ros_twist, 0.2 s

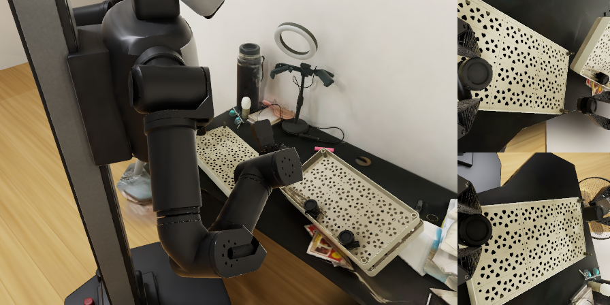R 243 -35 115, -5 72 -69, 100 6 0, 38. L 172 278 112, 33 -70 -64, -90 -43 0, 49. Camera -92 -861 886, 25 75 -61, 95 -32 0

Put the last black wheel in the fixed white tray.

right_twist: {linear: {x: -0.001, y: 0.004, z: -0.001}, angular: {x: 0.00, y: 0.00, z: 0.00}}
right_gripper: {position: 0.000}
left_twist: {linear: {x: 0.000, y: -0.003, z: 0.000}, angular: {x: 0.00, y: 0.00, z: 0.00}}
left_gripper: {position: 0.007}
